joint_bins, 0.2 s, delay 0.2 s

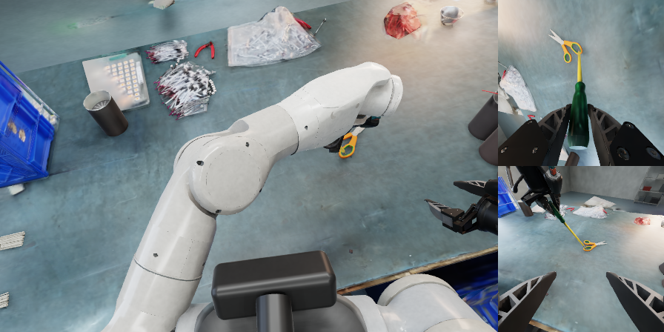R joints -131 -62 166 -130 19 50 77, 254 -401 283, 75 32 -59, 39 -92 0, 82. L joints -27 -118 32 -46 -47 51 -62, 478 -190 273, 38 8 -92, -91 24 -35, 24. Camera 1 4 914, 53 1 -85, -10 -99 -8

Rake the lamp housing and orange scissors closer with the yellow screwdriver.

128 128 128 128 128 128 128 255 123 130 130 129 127 118 110 0
